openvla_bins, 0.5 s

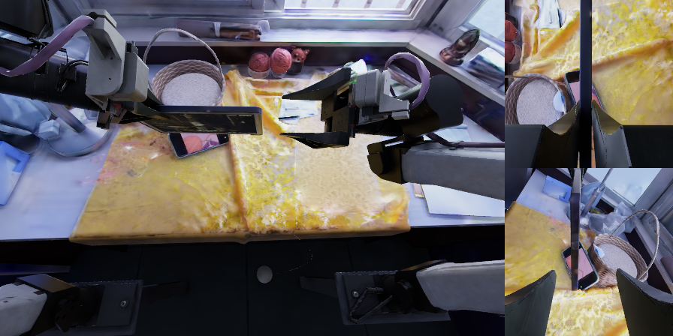R 67 -97 389, -99 -6 -11, 7 -100 -2, 66. L -151 -95 358, 78 7 62, -4 100 -6, 10. Camera 549, 2 -45 -89

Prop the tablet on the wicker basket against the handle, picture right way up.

128 129 129 126 128 128 192 129 128 128 127 128 128 0
